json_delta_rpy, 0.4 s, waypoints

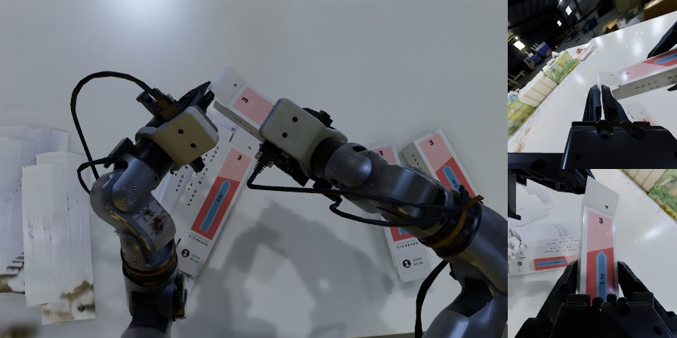R 345 -26 165, 55 49 -68, 78 -59 21, 51. L 383 63 208, 80 -54 -25, -59 -64 -50, 4. Camera 102 13 916, 25 -1 -97, -3 -100 0

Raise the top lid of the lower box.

{"right": {"position": {"x": -0.7, "y": -0.3, "z": -1.2}, "rotation": {"roll": -0.2, "pitch": 0.4, "yaw": 0.1}, "grip": 0.47}, "left": {"position": {"x": -4.9, "y": -1.7, "z": 1.7}, "rotation": {"roll": 0.3, "pitch": 0.0, "yaw": -0.6}, "grip": 0.20}}
